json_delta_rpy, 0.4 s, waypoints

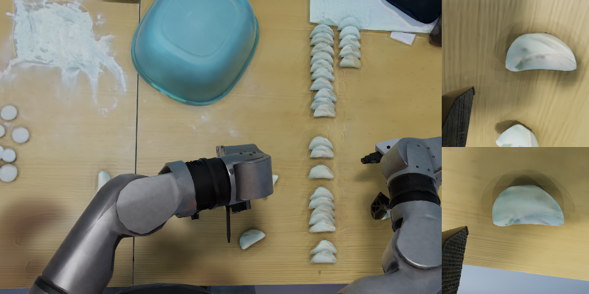R 177 -378 38, -35 -8 -93, 26 -96 -1, 69. L 219 -89 46, -2 -1 -100, 99 12 -2, 68. Camera 135 4 865, 17 -10 -98, 0 -99 10

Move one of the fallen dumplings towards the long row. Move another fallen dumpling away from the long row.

{"right": {"position": {"x": -8.8, "y": -1.1, "z": -21.7}, "rotation": {"roll": 0.2, "pitch": -0.4, "yaw": 0.3}, "grip": 0.83}, "left": {"position": {"x": 3.0, "y": 3.7, "z": -30.8}, "rotation": {"roll": -0.1, "pitch": -0.5, "yaw": 0.9}, "grip": 0.82}}
